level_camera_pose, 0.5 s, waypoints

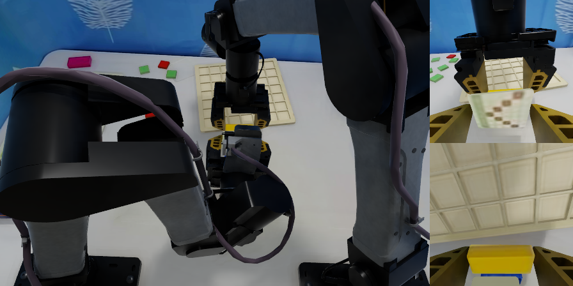R 38 510 385, 1 99 -12, 100 -1 -4, 59. L 29 478 319, 5 14 99, 100 5 -6, 56. Camera 539, -2 83 55, 100 3 0
R509628346501599488600499496059 L507620330505514599600505494056

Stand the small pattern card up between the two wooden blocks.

R509628345501599487600499495055 L508620329505514599600504494053
